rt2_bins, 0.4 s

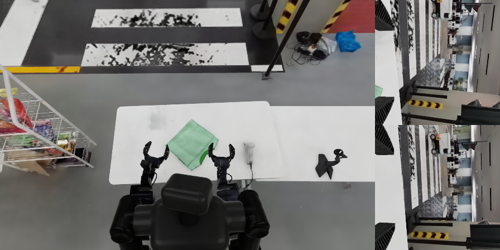R 421 -215 194, 99 -11 -10, -11 -99 -2, 99. L 421 168 234, 96 -28 -10, -27 -96 6, 99. Camera 7 -4 1405, 41 0 -91, -4 -100 -1

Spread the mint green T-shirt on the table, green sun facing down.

0 130 143 102 122 162 159 119 155 111 93 168 172 124 121
